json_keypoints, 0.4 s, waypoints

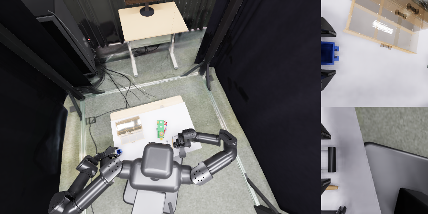R 195 -188 60, -18 -2 -98, -12 99 0, 59. L 105 353 72, 33 -51 -80, -84 -54 -1, 54. Camera 66 -6 1294, 38 2 -92, 8 -100 2
{"right": {"points": [217.2, -185.5, 177.5, 200.0, -227.3, 59.5, 190.8, -148.4, 59.6]}, "left": {"points": [65.3, 414.4, 167.1, 73.7, 333.4, 71.5, 136.4, 373.6, 71.9]}}

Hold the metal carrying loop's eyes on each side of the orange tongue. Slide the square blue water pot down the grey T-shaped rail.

{"right": {"points": [213.3, -185.4, 150.8, 195.9, -227.7, 32.8, 186.6, -148.0, 32.9]}, "left": {"points": [65.9, 413.0, 144.9, 74.6, 332.1, 49.3, 136.6, 372.1, 49.5]}}
